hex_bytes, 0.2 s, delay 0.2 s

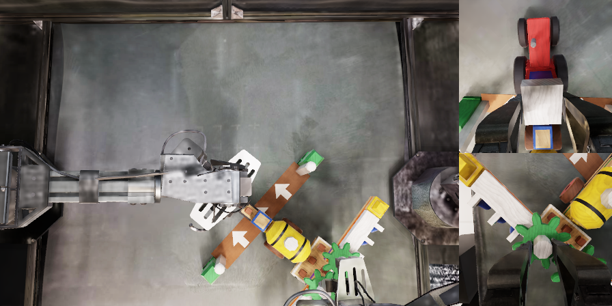R 171 712 -168, -26 96 -1, -4 0 100, 19. L -10 758 12, -4 100 1, 62 1 79, 40. Camera 861, 0 99 12, 100 1 0

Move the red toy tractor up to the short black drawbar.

8097F57F67A3803980FFF8058057FB800800800FFF
